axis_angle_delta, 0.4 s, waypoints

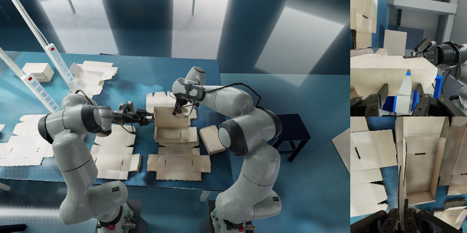R 561 -6 185, -15 35 -92, -99 0 16, 3. L 526 131 181, -1 -100 3, 14 3 99, 56. Camera -138 -7 1170, 56 0 -83, 1 -100 1

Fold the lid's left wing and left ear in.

right position: 0.0 0.0 0.0; rotation: -0.43 0.85 -0.30 0.1; gripper: 0.0
left position: 0.2 -0.2 0.3; rotation: -0.28 -0.82 0.49 2.0; gripper: 5.6
